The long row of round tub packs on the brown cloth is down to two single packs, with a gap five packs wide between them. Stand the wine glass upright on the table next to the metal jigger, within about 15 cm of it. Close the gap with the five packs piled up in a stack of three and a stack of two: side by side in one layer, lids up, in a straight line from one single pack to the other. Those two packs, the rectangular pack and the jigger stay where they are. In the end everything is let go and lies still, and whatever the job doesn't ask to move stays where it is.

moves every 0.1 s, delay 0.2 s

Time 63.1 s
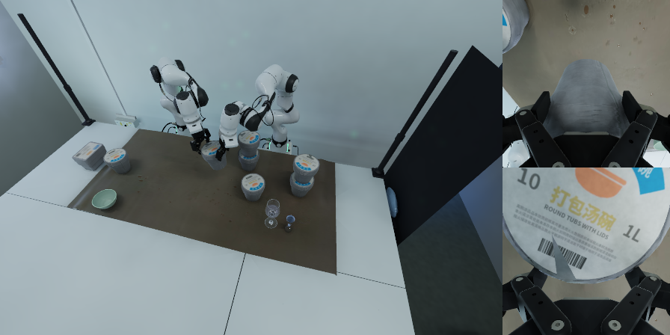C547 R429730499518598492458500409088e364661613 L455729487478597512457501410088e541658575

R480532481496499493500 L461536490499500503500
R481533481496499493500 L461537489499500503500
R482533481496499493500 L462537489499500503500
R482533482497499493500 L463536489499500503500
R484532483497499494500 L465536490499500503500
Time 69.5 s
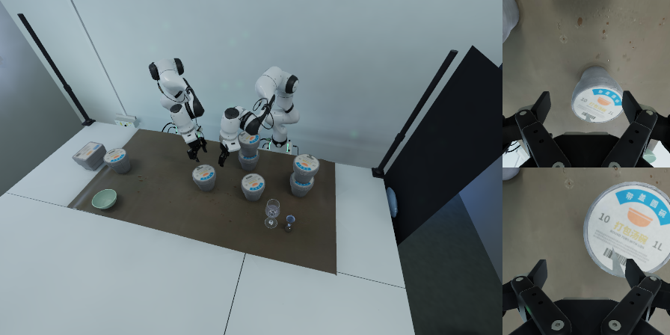C547 R424746502526596491460502408088e362659617 L459733482480598505471499404088e541658576

R526478523498504504500 L537479529501495508500
R526479524498504504500 L538481530501496509500
R526479524498504503500 L538483531501496510500
R526479524497504503500 L538485532501497511500
R526480523497504503500 L536486532501497513500
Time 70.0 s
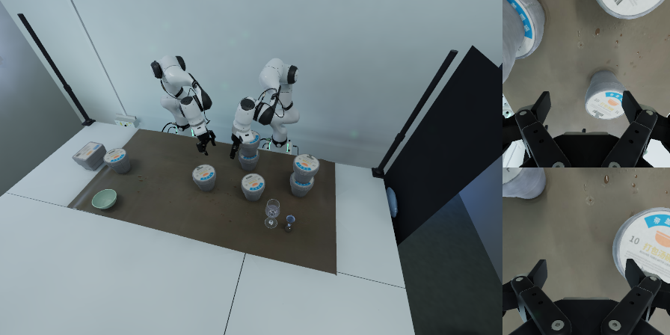C547 R437740511525596491458503409088e364658622 L473725490474596506478501402088e543655593

R526480524497504503500 L535488532502497513500
R526480524497504502500 L535489532502497514500
R526480523497504502500 L533491533501498514500
R526479523496504502500 L532492533501498515500
R527479522496505502500 L531494533501498516500
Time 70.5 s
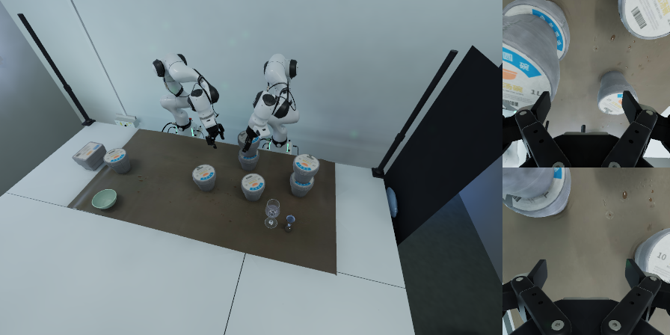C547 R450734520526596490456503410088e366657626 L489722500463593508482501402088e545656610

R528479522496505501500 L531495534501498516500
R528479522496504501500 L530497533501498517500
R526481519495504500500 L526498531500498516500
R518484513495504501500 L517498525500499514500
R514485510495504501500 L512498521499499512500
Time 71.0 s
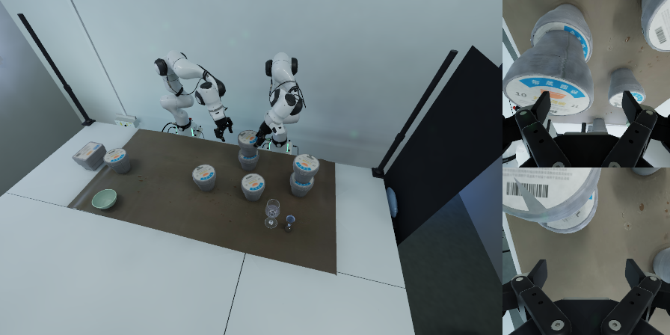C547 R463729530528595489453503412088e368656629 L503722511450586510484502401088e548659623

R512487506495503500500 L507498518499499511500
R511487505495503500500 L506497515499499510500
R510488504495503500500 L505496513499499510500
R508488503495503501500 L503495510499499509500
R504490500495503501500 L500493507499500508500
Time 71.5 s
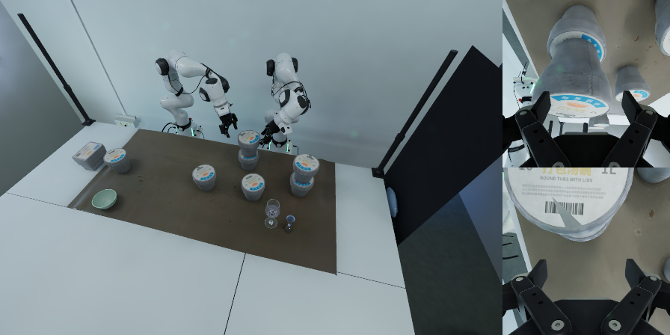C547 R470726535529595488452503413088e368656631 L511724518442581510485502401088e549662630

R503490500495503501500 L498493506499500507500
R503490499495502501500 L498493506499500507500
R504490500495502500500 L499494506499500507500
R505489501495503500500 L500494506499499508500
R504490500495503500500 L499493505499499507500
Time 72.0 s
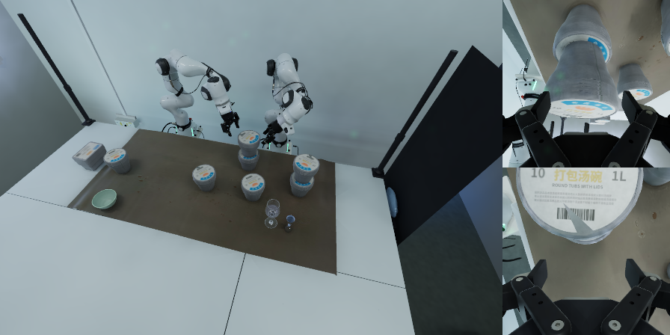C547 R472726537529595487451503413088e369656631 L513725520438578511485502401088e549663632

R502491499495503501500 L497492504499499507500
R500491498495502501500 L495491502498499506500
R499492497495502501500 L494491501498500505500
R499492497496502501500 L494491501498500505500
R498492497496502501500 L494490500498500505500
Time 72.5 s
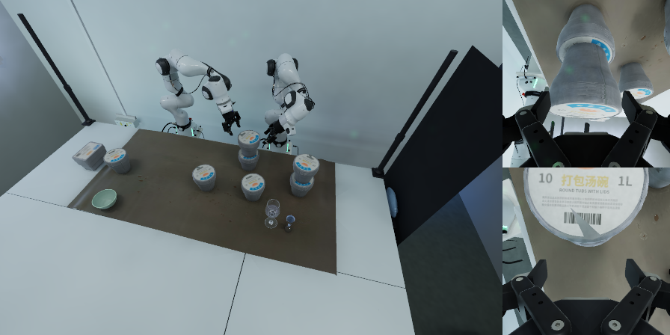C547 R474725538529595487451503413088e369656631 L515726522436576511485502401088e550663633

R499493498496502501500 L495492500499500504500
R498494499497501501500 L497495501
R498497499 L498497501
R498500499
R498502498
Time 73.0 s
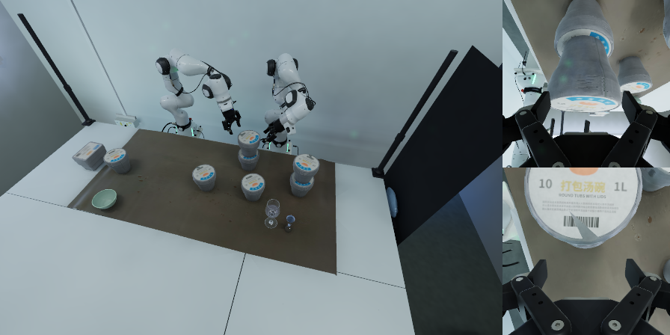C547 R474723537528594483449499414088e369656632 L514724522433574510486500401088e550664634

R498503499
R499503500
R500503501
R500503501
R501502501
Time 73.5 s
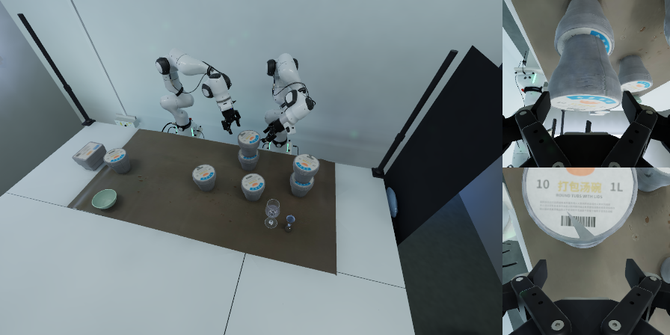C547 R473722537528594482449499414088e369656633 L514723522433574510485500401088e550664634

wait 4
R501503499 L500504499501499503500
R502506498 L499507499501499507500
R505518497 L496519500501499509500
R508529496501500500500 L494530501501499509500
R512538495 L492537500501500506500
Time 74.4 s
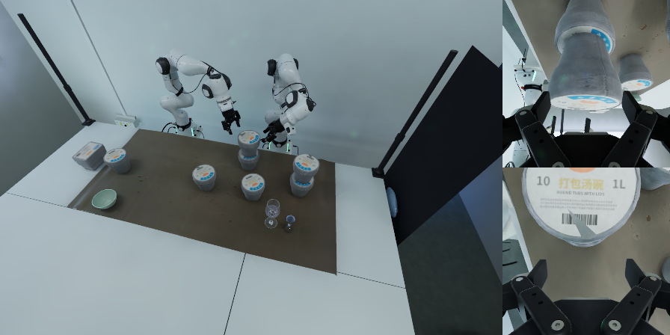C547 R473723537528594482449499414088e369656632 L513724523431571510486500401088e551664634

R515541494 L490540498500500504500
R518539493 L489537497
R519535493 L487534497
R522525492 L484527497
R525516491 L481520498
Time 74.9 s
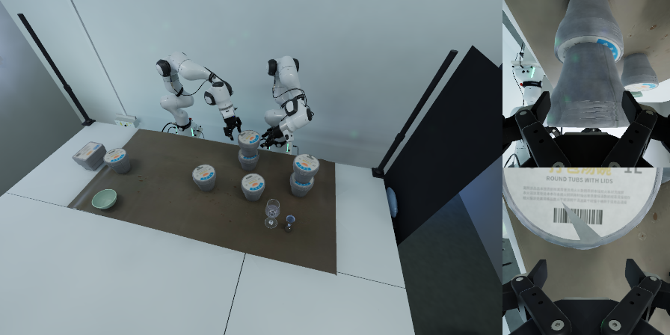C547 R475736536526595482449498414088e370657628 L511736525425566510486500401088e552664634

R526507491 L481512498
R527501490 L482507498
R523496490 L487502498
R518495491 L491500497
R514490492 L492494498
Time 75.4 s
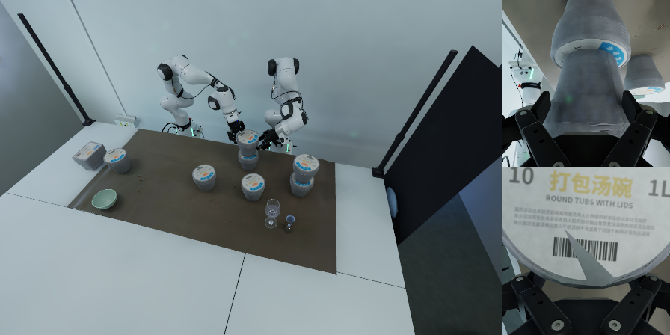C547 R480741535526595482449497414088e372659622 L505741526425565511486500401088e552664634

R514486494 L492489498
R513479494 L492482498
R512474495 L493474498
R511468495 L494466499
R510463496 L495460501
